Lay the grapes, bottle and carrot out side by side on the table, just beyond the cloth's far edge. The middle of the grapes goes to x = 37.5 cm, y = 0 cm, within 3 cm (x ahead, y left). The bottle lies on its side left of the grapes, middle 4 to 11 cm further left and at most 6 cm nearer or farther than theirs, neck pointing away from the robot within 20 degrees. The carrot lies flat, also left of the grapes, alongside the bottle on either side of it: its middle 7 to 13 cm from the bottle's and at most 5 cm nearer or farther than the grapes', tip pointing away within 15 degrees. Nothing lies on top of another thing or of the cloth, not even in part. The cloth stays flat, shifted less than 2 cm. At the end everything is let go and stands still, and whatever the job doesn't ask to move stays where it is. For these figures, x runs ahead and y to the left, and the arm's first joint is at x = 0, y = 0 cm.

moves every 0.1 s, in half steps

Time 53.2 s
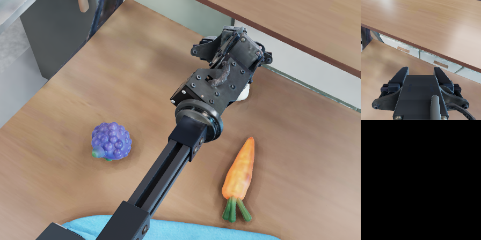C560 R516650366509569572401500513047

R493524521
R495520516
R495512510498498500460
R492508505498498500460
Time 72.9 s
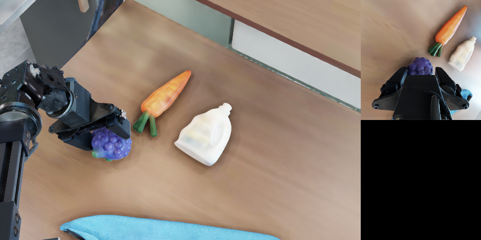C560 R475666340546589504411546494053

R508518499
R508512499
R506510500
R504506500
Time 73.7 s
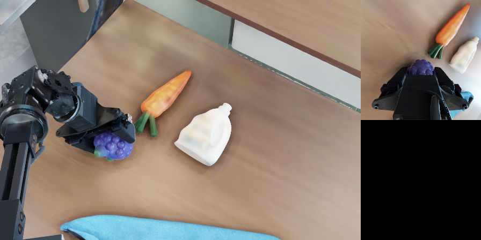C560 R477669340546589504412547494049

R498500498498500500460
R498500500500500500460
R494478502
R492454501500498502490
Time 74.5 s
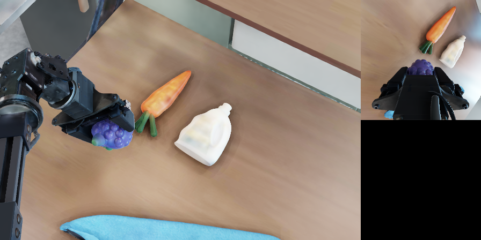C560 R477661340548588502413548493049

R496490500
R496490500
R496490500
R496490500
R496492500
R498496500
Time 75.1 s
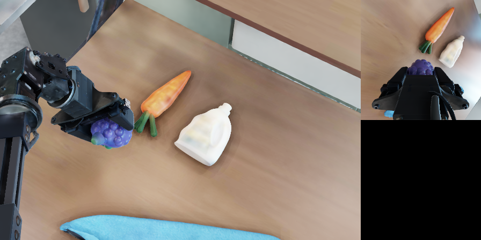C560 R477660340548588503412548493049

hold
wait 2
R528492494500504500490
R557488484498508500490
R573488479500512500490
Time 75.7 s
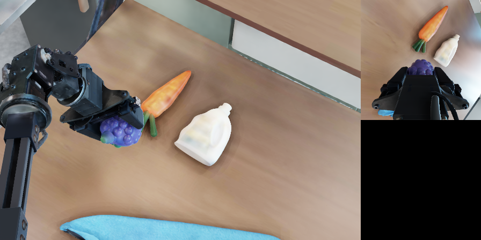C560 R482657339547588503412547494049

R581494478500514500490
R571500479500512500490
R571502479500514500490
R573504479500514500490
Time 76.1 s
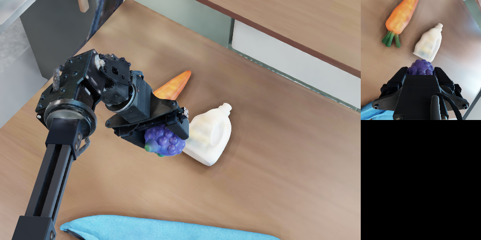C560 R497657335548588499412548502049

R573506479500514502490
R573512479500514502490
R573512479500514500490
R573516479498514500490
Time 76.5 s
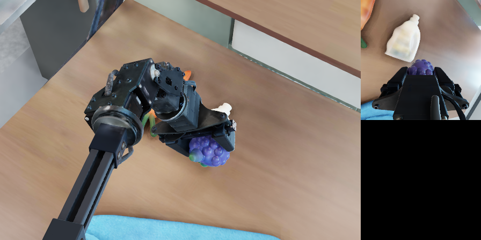C560 R511657331547588496412547510049

R567524479498512500490
R561530480496510502490
R551530482496508502490
R531524488496506502490
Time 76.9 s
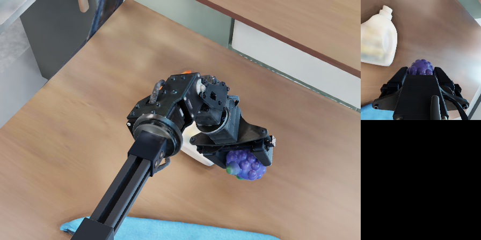C560 R521660328547588494413547515049

R521526490
R518530493498504500490
R519532491
R515528491
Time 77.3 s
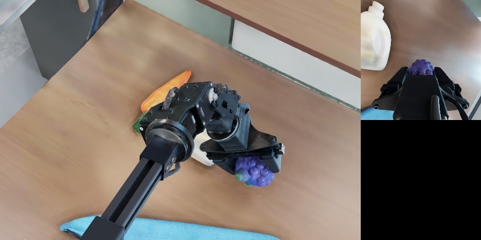C560 R524663328546589494413546515049

R511524491496504498490
R508524493
R506526496
R506524496
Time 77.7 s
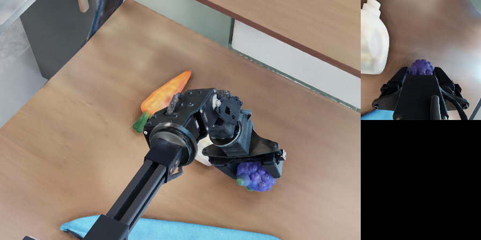C560 R525666327546589493413546517049

R506524496
R506518496496500500514
R506512496496500500505
R504510496
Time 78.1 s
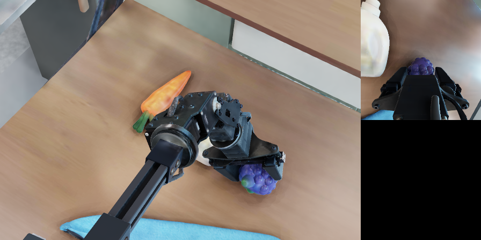C560 R525667327545589493413546517052

R504510494
R504510496
R504510496
R504508496
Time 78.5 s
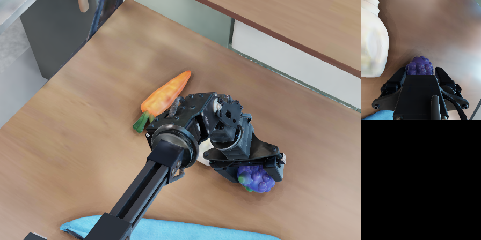C560 R525668327545589492413546517052

R502506498
hold
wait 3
R486476505502500502500
R473452512
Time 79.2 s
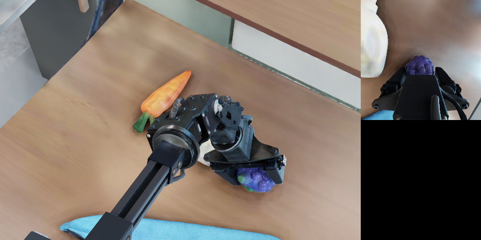C560 R525668326545589489413546517052

R470428504507500512500
R474410498512498521500
R483414493511500519500
R491428493509502513500
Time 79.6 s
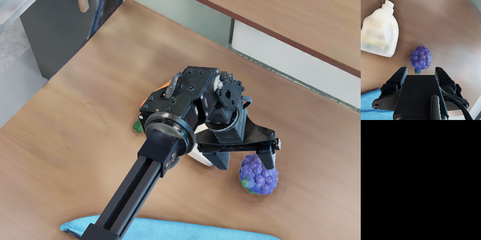C560 R520655326535594492408535516052

R500460494505502508500
R498478500
R496490500
R496490500
R496490502
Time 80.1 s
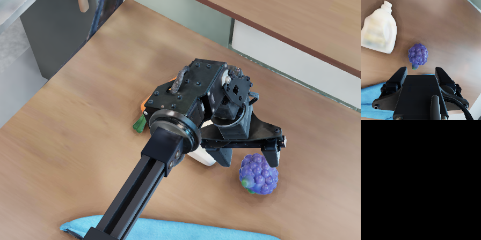C560 R521652325533594493407534517052

R496490500
R498492500
R498496500
hold
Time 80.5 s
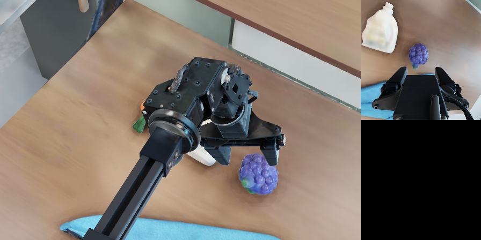C560 R520651325533594494407533517052

hold
hold
hold
hold
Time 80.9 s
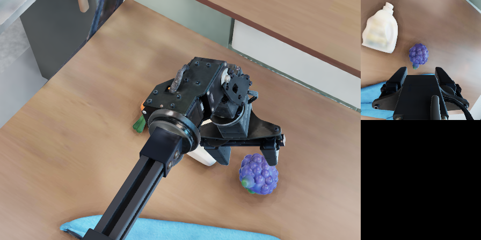C560 R520651325532594494407533517052

hold
hold
hold
hold
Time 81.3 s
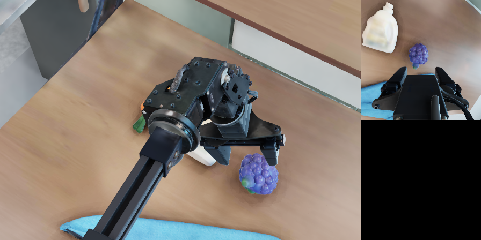C560 R520651325532594494407533517052

hold
hold
hold
hold
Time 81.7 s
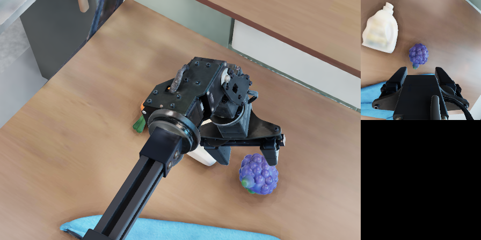C560 R520651325532594494407533517052

done
